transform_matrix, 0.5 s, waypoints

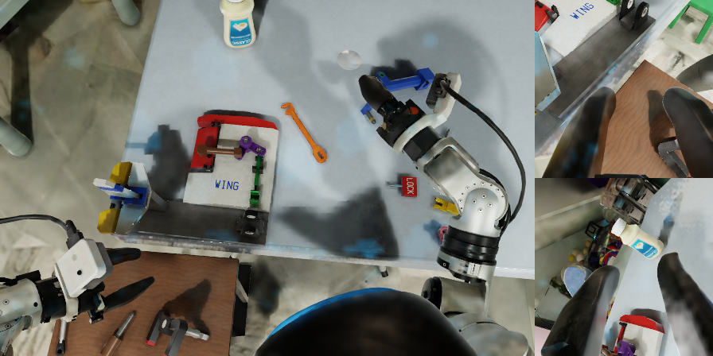R 380 -208 150, 96 26 -9, 7 -55 -83, 36. L 245 169 90, 12 -81 -57, -98 -20 8, 32. Camera 111 33 661, 33 -11 -94, -32 -95 0
right matrix: 0.263 0.073 0.962 0.380 -0.795 -0.548 0.259 -0.208 0.546 -0.833 -0.087 0.150; gripper: 0.036
left matrix: 0.181 -0.976 0.121 0.245 -0.548 -0.202 -0.812 0.169 0.817 0.080 -0.571 0.090; gripper: 0.032

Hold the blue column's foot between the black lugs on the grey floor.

right matrix: 0.025 -0.137 0.990 0.381 -1.000 -0.015 0.023 -0.273 0.012 -0.990 -0.138 0.111
left matrix: 0.401 -0.822 0.404 0.179 -0.536 -0.568 -0.624 0.263 0.742 0.034 -0.669 0.024; gripper: 0.033
